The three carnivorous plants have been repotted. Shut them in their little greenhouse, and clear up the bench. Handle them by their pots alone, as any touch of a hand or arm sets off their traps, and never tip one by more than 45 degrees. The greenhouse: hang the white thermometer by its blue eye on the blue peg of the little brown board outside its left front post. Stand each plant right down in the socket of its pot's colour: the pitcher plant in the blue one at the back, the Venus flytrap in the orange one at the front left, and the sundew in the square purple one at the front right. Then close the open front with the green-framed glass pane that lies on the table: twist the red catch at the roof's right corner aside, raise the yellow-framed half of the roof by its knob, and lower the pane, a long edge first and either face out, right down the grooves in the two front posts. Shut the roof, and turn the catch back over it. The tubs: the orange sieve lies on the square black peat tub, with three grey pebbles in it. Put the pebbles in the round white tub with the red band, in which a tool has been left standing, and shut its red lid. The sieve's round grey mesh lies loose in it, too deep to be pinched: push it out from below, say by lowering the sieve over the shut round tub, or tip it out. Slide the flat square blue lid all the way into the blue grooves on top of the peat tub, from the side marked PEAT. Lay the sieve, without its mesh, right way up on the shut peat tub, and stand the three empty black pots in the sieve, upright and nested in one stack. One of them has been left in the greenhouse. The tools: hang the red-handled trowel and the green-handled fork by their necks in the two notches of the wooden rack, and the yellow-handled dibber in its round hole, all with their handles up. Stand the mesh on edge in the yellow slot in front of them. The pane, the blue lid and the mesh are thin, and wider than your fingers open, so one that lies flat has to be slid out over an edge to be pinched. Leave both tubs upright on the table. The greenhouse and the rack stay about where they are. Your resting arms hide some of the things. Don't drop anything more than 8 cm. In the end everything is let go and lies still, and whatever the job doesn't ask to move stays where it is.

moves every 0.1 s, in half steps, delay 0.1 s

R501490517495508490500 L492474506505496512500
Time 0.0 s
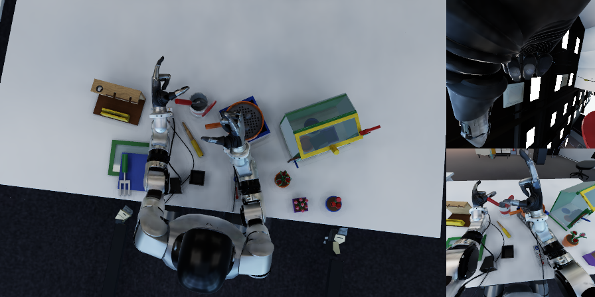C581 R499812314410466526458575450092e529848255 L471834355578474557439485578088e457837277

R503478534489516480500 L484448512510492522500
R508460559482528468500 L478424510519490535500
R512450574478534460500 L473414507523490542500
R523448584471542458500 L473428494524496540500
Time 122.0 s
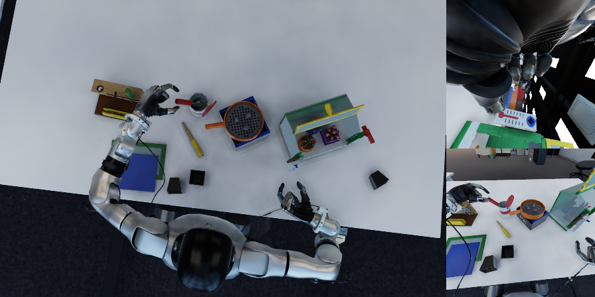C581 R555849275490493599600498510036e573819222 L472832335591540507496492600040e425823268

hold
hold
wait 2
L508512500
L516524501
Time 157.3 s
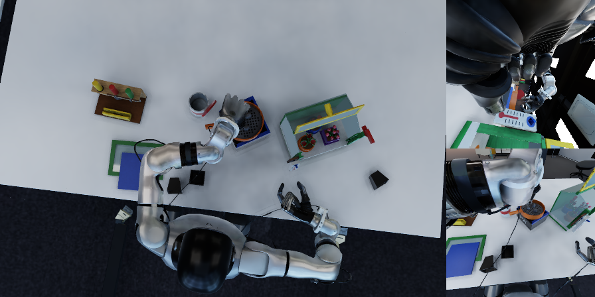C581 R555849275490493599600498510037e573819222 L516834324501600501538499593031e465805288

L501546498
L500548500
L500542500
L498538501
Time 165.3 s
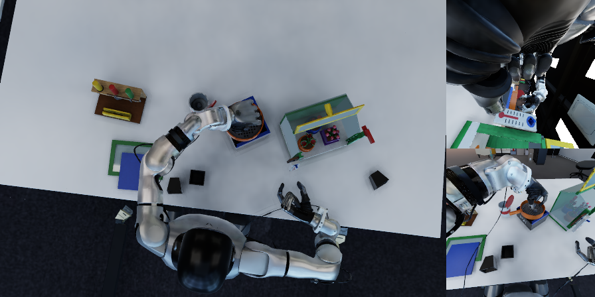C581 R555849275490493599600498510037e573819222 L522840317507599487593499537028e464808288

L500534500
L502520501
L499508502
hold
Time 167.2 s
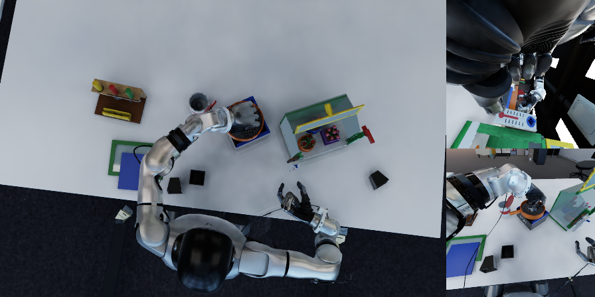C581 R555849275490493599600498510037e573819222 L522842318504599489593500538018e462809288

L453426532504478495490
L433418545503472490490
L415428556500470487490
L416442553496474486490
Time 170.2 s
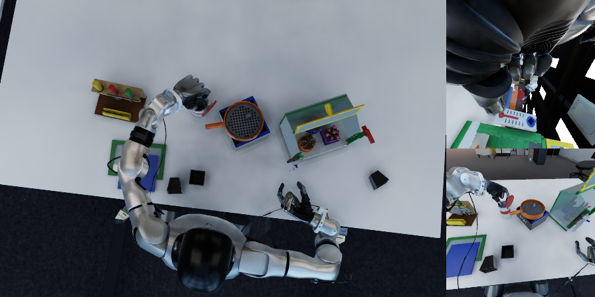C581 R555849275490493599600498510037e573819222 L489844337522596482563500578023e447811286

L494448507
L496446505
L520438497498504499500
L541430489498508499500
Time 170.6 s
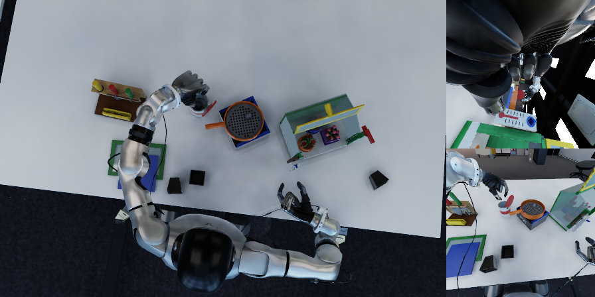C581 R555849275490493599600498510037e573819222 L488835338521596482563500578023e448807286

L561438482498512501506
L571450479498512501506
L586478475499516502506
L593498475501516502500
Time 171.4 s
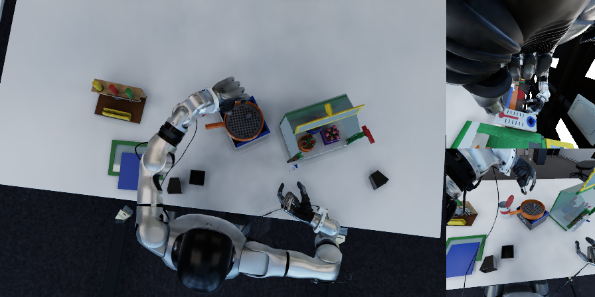C581 R555849275490493599600498510037e573819222 L517828329519596479577499564029e464804288

L538532492
L526526497
L510516501
L501510502
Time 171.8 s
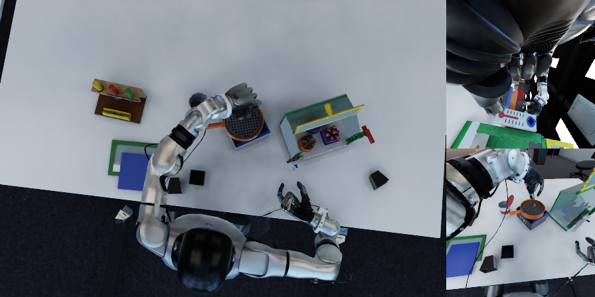C581 R555849275490493599600498510037e573819222 L524833327520596479578498563029e469806287

L499504502
L498504501
L498504501
hold
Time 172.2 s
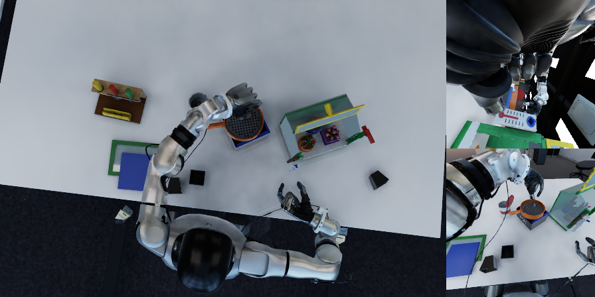C581 R555849275490493599600498510037e573819222 L524834327519596479577498564029e469807287

hold
hold
hold
L502516499
L502532499
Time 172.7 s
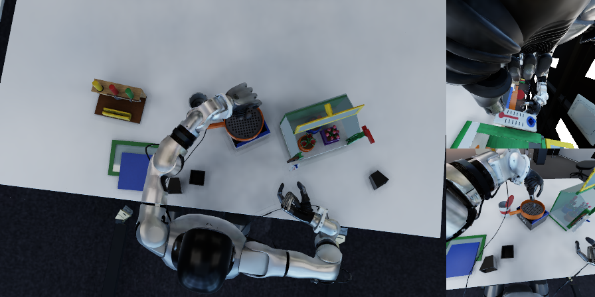C581 R555849275490493599600498510038e573819222 L524834327519596480577499564029e469807287

L503544497
L503544497
L503540497
L505534497
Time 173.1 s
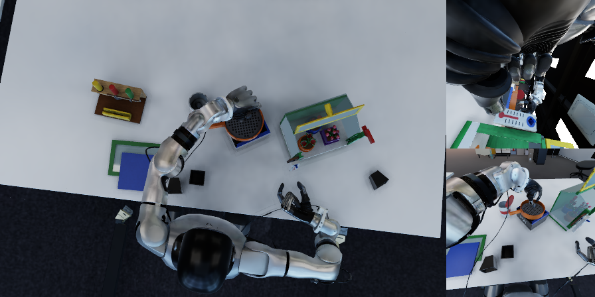C581 R555849275490493599600498510038e573819222 L524842327519596479577499564029e469810287

L502520501
L499510502
L498504501
L498504499
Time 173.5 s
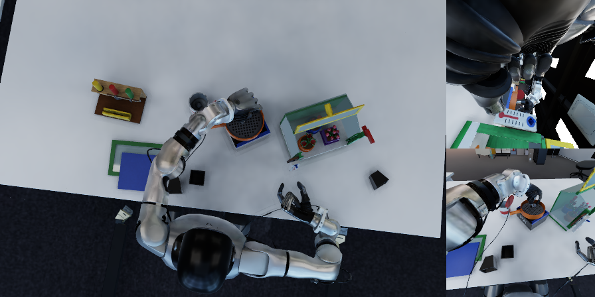C581 R555849275490493599600498510038e573819222 L525845327519596480577498563029e470812287

L498504499498500501477
L498504501498500501477
L496502501498500501490
L496502501500500500495
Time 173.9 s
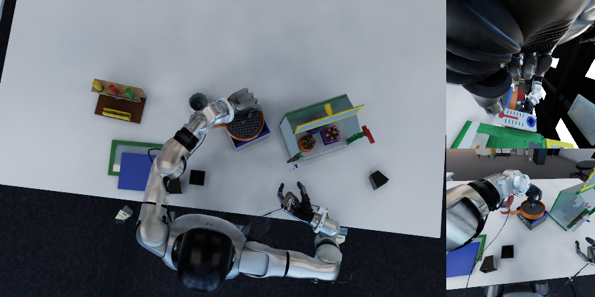C581 R555849275490493599600498510038e573819222 L525845327519596479577499563018e470812287

L498502499500500500495
L501502498500500500495
L501502498500500500504
hold
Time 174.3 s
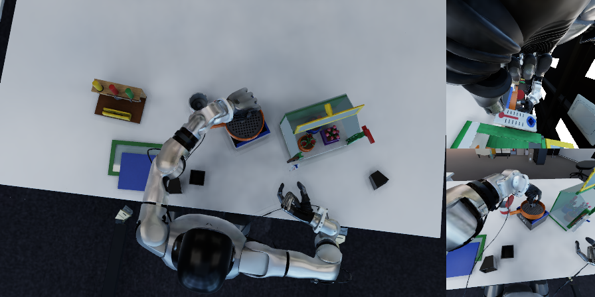C581 R555849275490493599600498510038e573819222 L525845327519596480577498563018e470812287

hold
hold
hold
L500478500
L500456500
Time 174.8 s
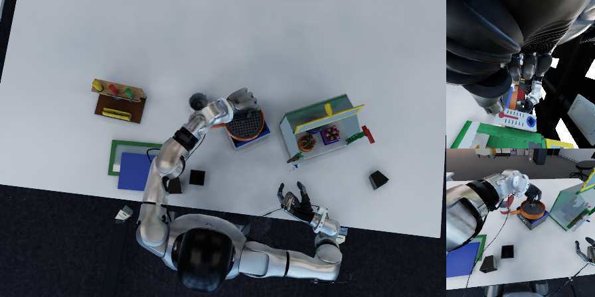C581 R555849275490493599600498510038e573819222 L525845327518596480577499564018e470812287

L491440504499498498500
L483430510498496491500
L455422518494488486500
L436410525491484481500
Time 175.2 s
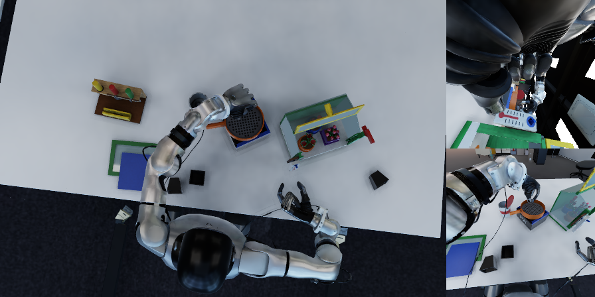C581 R555849275490493599600498510038e573819222 L520837328518596479575500566018e466808288

L426422526489480480500
L422438525487478482500
L428466519489480482500
L428488519488478484500
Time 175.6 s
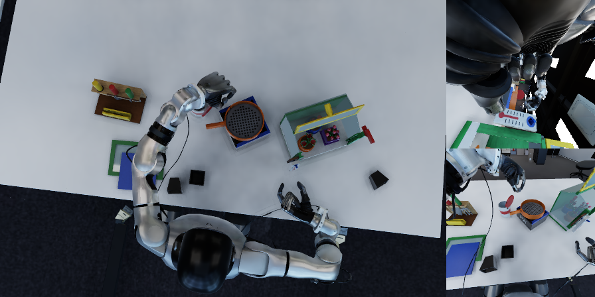C581 R555849275490493599600498510038e573819222 L505827334529592475565500576018e457806288

L438520513487482486500
L442536512489486486500
L454546509493490488500
L462546510497494489500
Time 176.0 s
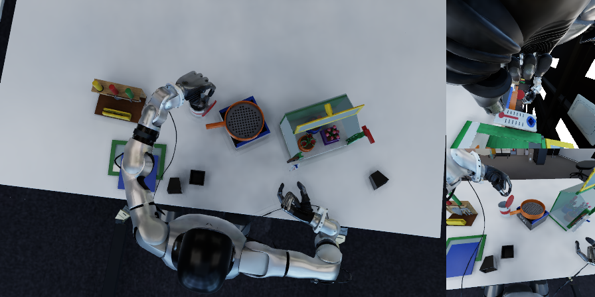C581 R555849275490493599599498510038e573819222 L493833336537588470556504583018e449809287

L479538506501496490500
L490532507504498493500
L498524506506500495500
L500520506
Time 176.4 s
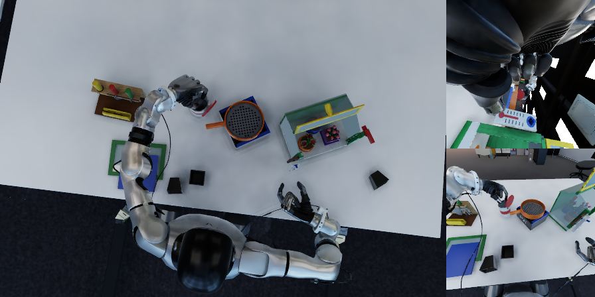C581 R555849275490493599599498510038e573819222 L489842336541586470554503584018e448814286

L499510504
hold
L501494504502500499515
L501492504502500499515
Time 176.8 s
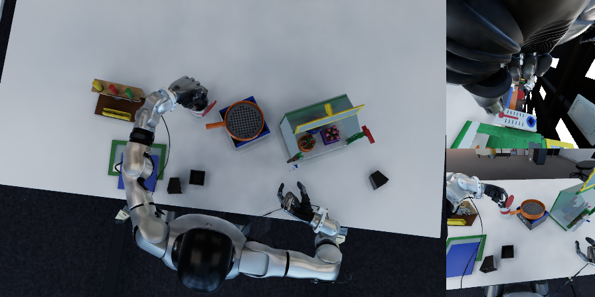C581 R555849275490493599599498510038e573819222 L489845336542586470554503584018e449815286

L501492504502498499507
L501492502
L504494501
hold
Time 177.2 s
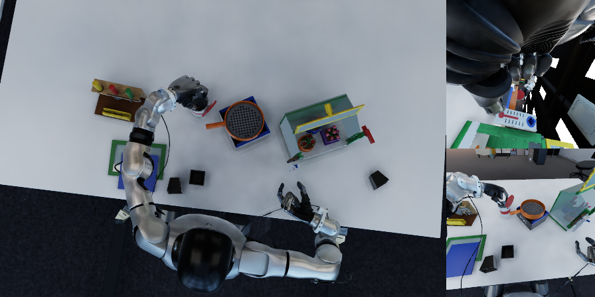C581 R555849275490493599599498510038e573819222 L489844337542586471554502584024e449815286

hold
hold
hold
hold
L498480501
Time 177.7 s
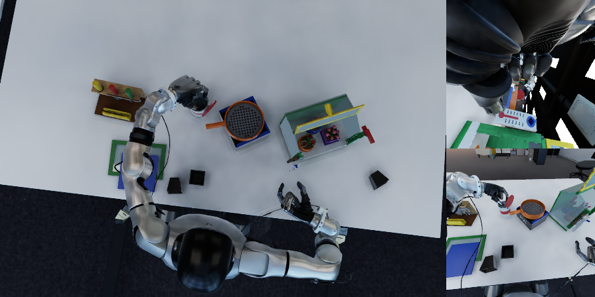C581 R555849275490493599599498510038e573819222 L489844337542586472554502584024e448815286

L495460503
L497444503500504500500
L502440501502506499500
L509444492505514504509
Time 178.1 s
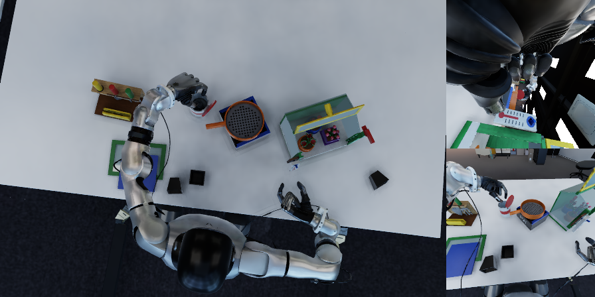C581 R555849275490493599599498510038e573819222 L488837337541586471555501584024e448812286

L515446484507520506509
L523450471509528511520
L523458465510530515517
L521472458511534520522
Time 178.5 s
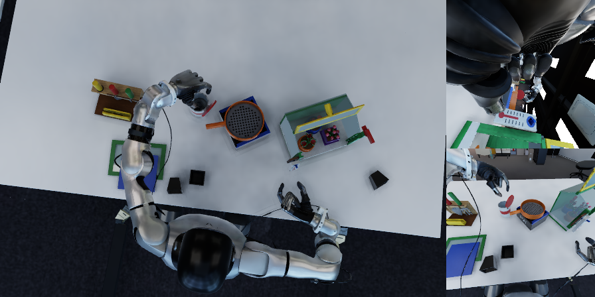C581 R555849275490493599599498510038e573819222 L491828335534589471564501577041e449807287

L519484456512536524517
L507504456512536524509
L498514456512534522500
L491520468512528516500
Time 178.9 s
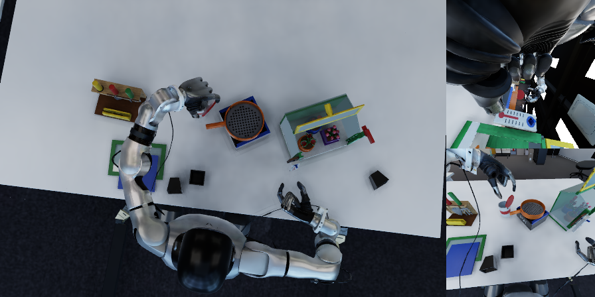C581 R555849275490493599599498510038e573819222 L493826327517594471578505562060e448805286

L490524478509522511500
L493516490507512506500
L497508495503506503500
L498500499
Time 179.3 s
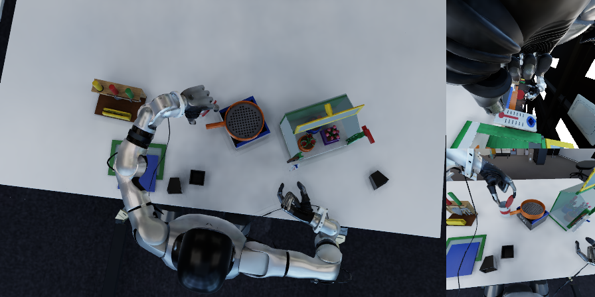C581 R555849275490493599599498510038e573819222 L491829323508596474584507553060e446806286

hold
hold
hold
hold
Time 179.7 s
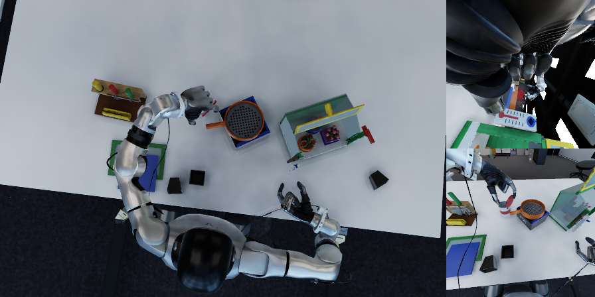C581 R555849275490493599599498510038e573819222 L491829323507596475585507552060e446806286

hold
L498516501
L496534501
L487528509502496499500
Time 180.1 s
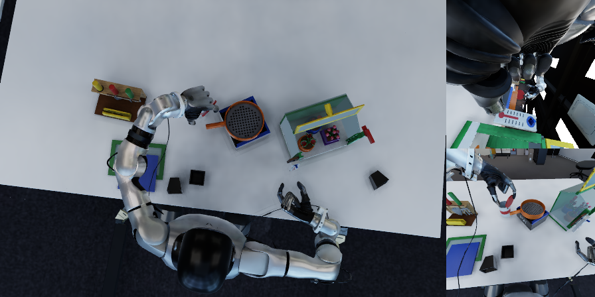C581 R555849275490493599599498510038e573819222 L491831323507596475585507553060e445807285

L477510516506494502500
L468496524510492503500
L461494528512490503500
L458500531512488503500
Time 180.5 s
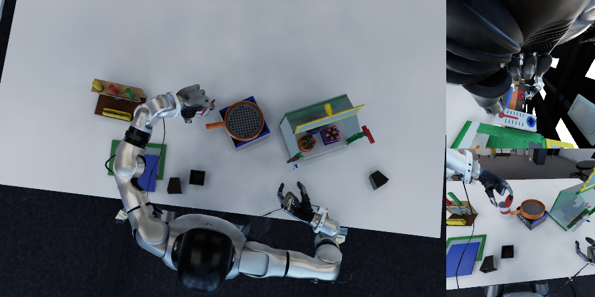C581 R555849275490493599599498510038e573819222 L487833326507597478583506555060e444808285

L458506531512488501500
L462516531512488501500
L462524529512488501500
L466536523512486503500
